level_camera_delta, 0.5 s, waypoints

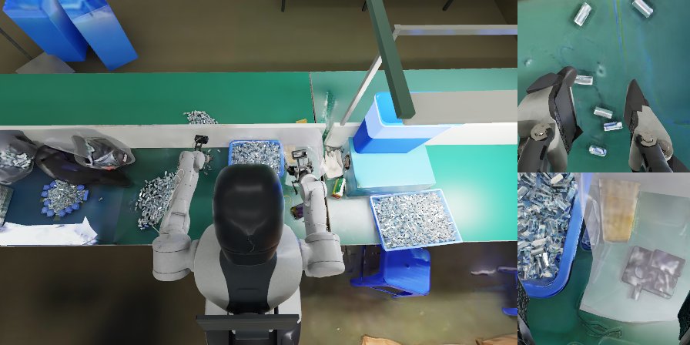R 193 1130 504, -16 59 79, 98 2 18, 121. L -290 1259 599, 10 87 48, 99 -3 -14, 34. Camera 1319, 0 93 37, 100 0 0

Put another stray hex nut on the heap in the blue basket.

L481521505498497503501
